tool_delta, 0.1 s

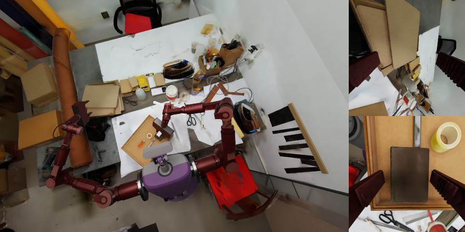R -105 1206 134, -19 95 -25, -79 0 61, 75. L -676 1150 338, -3 76 65, 1 -65 76, 92. Camera 1417, 0 97 23, 100 0 0

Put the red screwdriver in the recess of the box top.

R503500491499500500499 L500500500500500500501
